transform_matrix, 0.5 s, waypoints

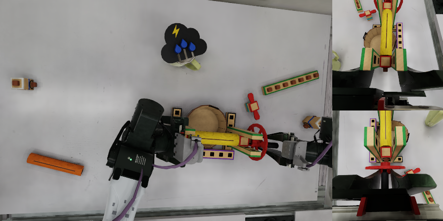R 328 -190 103, 5 83 -55, 100 -6 0, 29. L 345 61 105, -4 -87 -49, -100 4 1, 63. Camera 449 208 702, -5 -17 -98, 4 -99 16
right matrix: 0.030 0.998 0.048 0.328 0.554 -0.056 0.831 -0.190 0.832 0.001 -0.555 0.103; gripper: 0.029
left matrix: -0.011 -0.999 -0.041 0.345 -0.486 0.042 -0.873 0.061 0.874 0.010 -0.486 0.105; gripper: 0.063

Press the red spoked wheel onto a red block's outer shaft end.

right matrix: 0.005 1.000 0.023 0.330 0.512 -0.022 0.859 -0.176 0.859 0.007 -0.512 0.109; gripper: 0.017
left matrix: -0.027 -0.998 -0.052 0.344 -0.464 0.059 -0.884 0.056 0.886 0.000 -0.464 0.109; gripper: 0.052
